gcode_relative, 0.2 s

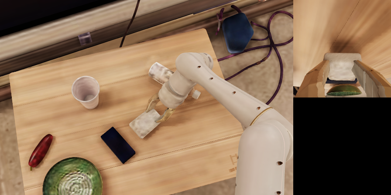R 571 -120 39, -21 46 -86, -91 -42 0, 61. Camera 161 31 1325, 35 -11 -93, -29 -96 0

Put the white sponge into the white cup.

G91 G1 X2.8 Y4.5 Z39.4 A1.8 B-4.2 C3.7 S44.9
